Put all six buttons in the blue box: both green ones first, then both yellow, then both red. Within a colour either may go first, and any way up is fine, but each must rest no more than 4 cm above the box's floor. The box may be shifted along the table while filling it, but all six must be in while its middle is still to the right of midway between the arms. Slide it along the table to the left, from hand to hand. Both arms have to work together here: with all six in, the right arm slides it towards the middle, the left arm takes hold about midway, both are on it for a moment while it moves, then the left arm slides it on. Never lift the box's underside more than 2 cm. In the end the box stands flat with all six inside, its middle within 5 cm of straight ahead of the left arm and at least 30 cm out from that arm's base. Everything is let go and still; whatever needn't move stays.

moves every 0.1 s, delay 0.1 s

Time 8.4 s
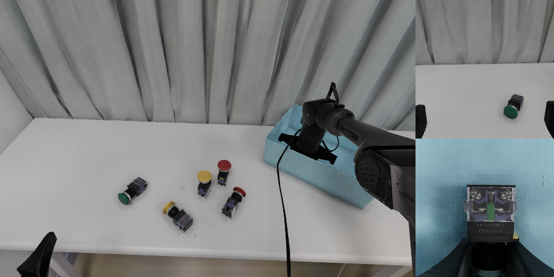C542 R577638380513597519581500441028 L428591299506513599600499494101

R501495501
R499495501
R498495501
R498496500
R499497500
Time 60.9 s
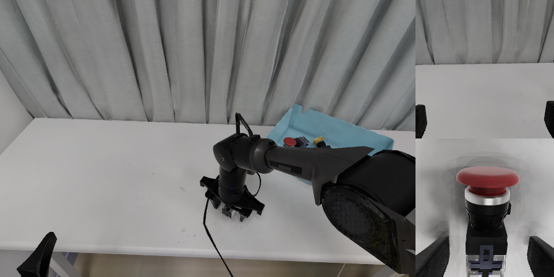C542 R517639338504600503585498448066 L428592299506513599600499494101

R501500504
R501500504
R501500504
R501500503
R501500502
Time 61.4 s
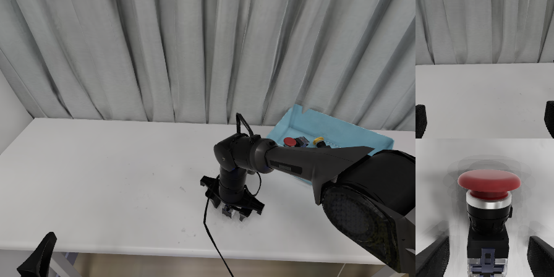C542 R518639338504600504585499447066 L428592299506513599600499494101

hold
hold
hold
hold
R500500500500500500460
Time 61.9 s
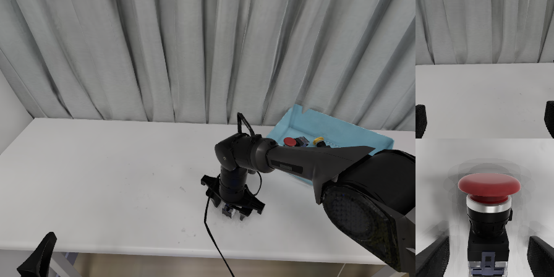C542 R518639339503600504585499447066 L428592299506513599600499494101

R500500500500500500460
R500500500500500500460
R500500500500500500468
R500500500499501500475
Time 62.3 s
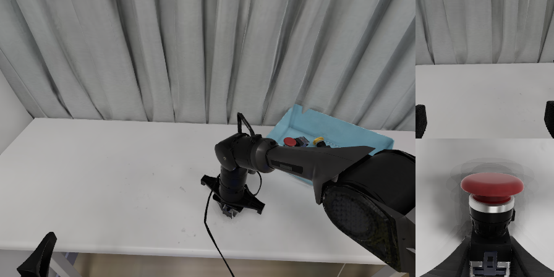C542 R518639339503600504585499447025 L428592299506513599600499494101

R500500500500501500475
R500500500500500500475
R502482501502501501490
R505465501503502501490
R522447508507505504490
R538435513510508505490
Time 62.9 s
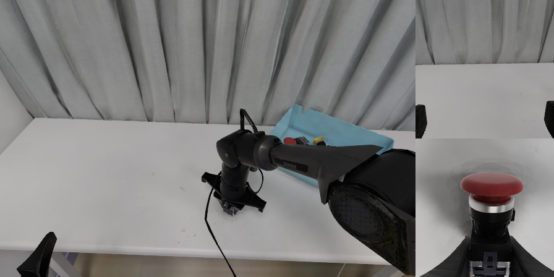C542 R519632339502600507584502445025 L428592299506513599600499494101

R559438520511512504490
R571447523510513503490
R578459526509514501490
R581466527508515500490
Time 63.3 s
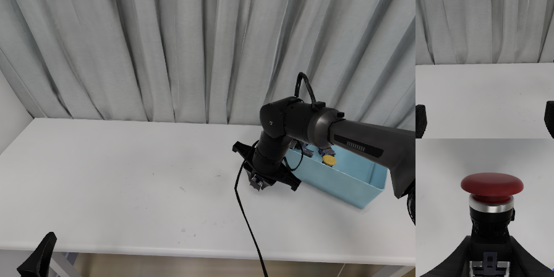C542 R537616346499599516575512435025 L428592299506513599600499494101

R582471529508515499490
R583474530508515498490
R584477534509515498490
R584481536509515497490
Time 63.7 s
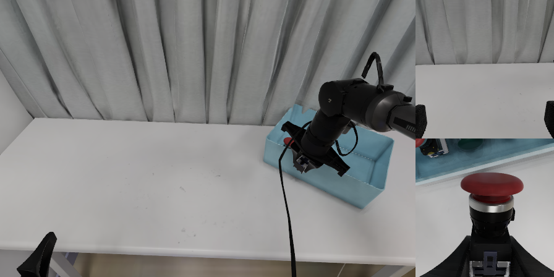C542 R567608355503597523560517421025 L428592299506513599600499494101

R584496538507514497490
R582509539505513497490
R571529539502511498490
R560544539500509499490
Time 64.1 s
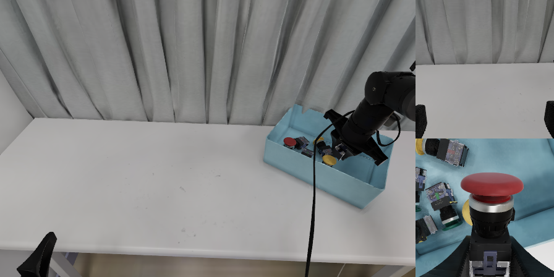C542 R591610363508597524547518414025 L428592299506513599600499494101

R539551534499505501490
R524552530498503501490
R511540524
R504528521503501500490
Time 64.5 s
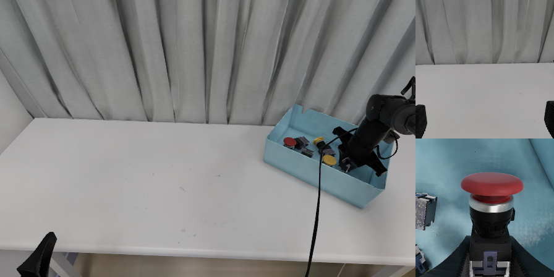C542 R604634370507599514540510409025 L428592299506513599600499494101

R501508517505500500490
R501494515506500499490
R501491512505500499490
R501491511505500499490
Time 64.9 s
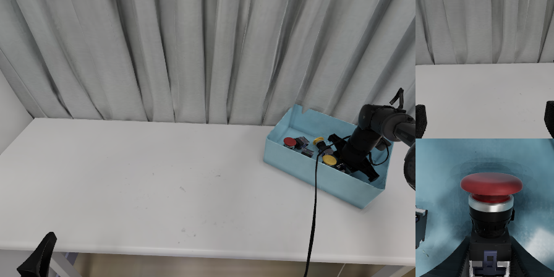C542 R604638372507599514540510409025 L428592299506513599600499494101

R501491511505500499490
R500491510505500499490
R500492508504500500490
R500493506503500500490
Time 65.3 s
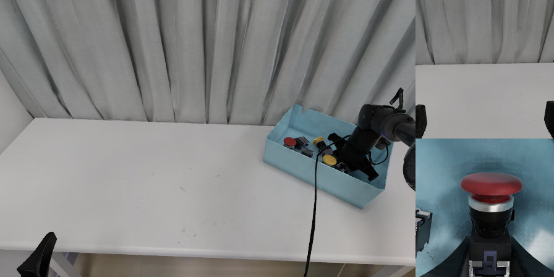C542 R605638373507598516540512409025 L428592299506513599600499494101

R500494504
R500495502
R500496501
R500497501
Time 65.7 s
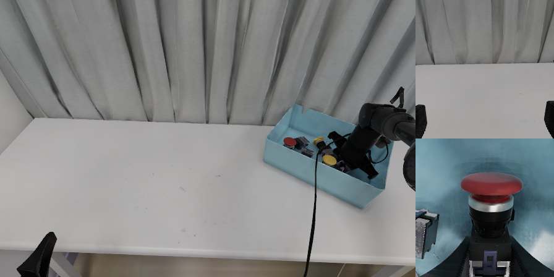C542 R605637374507598518540513409025 L428592299506513599600499494101

R500497501
R500497501
R500498500
hold
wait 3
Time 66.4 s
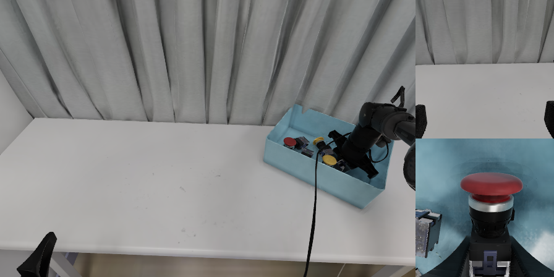C542 R605637375507598518540514409025 L428592299506513599600499494101

hold
hold
R500501500500500500527
R500501500500500500527
R500501499500500500522
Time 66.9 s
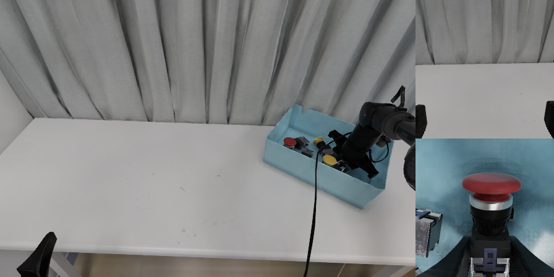C542 R605636375508598519540514409048 L428592299506513599600499494101

hold
R500502499
R500503498
R500502498
